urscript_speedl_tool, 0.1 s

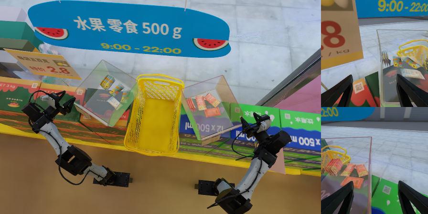R 429 985 309, -33 22 92, 94 3 34, 69. L -496 991 430, 54 17 82, 84 -3 -55, 69. Camera 1408, -1 94 35, 100 1 0

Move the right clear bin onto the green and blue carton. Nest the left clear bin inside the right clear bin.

speedl(in_tool([-0.028, 0.003, 0.052, 0.01, 0.27, 0.03]), a=5) # right
rq_move(76) # right
speedl(in_tool([-0.026, -0.001, 0.045, 0.04, 0.19, -0.02]), a=5) # left
rq_move(77) # left
